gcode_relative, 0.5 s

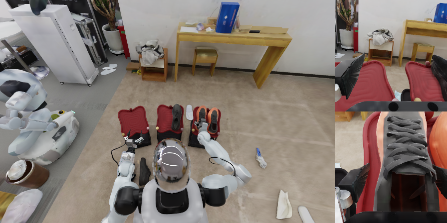R 676 -362 423, 88 -19 -43, -21 -98 0, 81. L 502 238 582, 97 -17 15, -18 -98 8, 94. Camera -128 24 1557, 64 -4 -77, -7 -100 0

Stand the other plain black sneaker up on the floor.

T1 G91 G1 X-79.6 Y15.7 Z24.9 A1.0 B-0.1 C-0.7 S81.5
T2 G91 G1 X-1.8 Y17.1 Z-134.3 A-0.7 B21.9 C6.8 S93.6
